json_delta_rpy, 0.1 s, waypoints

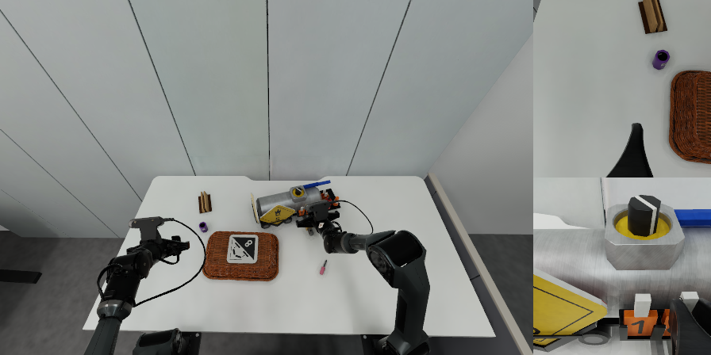R 455 -129 125, 86 23 -45, 26 -97 0, 9. L 257 343 255, 60 7 -79, 12 -99 0, 60. Camera -60 24 955, 63 2 -77, 1 -100 -2

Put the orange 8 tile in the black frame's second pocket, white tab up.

{"right": {"position": {"x": -0.2, "y": 0.0, "z": -0.1}, "rotation": {"roll": 0.5, "pitch": -0.8, "yaw": 0.0}, "grip": 0.17}, "left": {"position": {"x": 0.0, "y": -0.3, "z": 0.2}, "rotation": {"roll": 0.3, "pitch": -0.1, "yaw": -0.1}}}
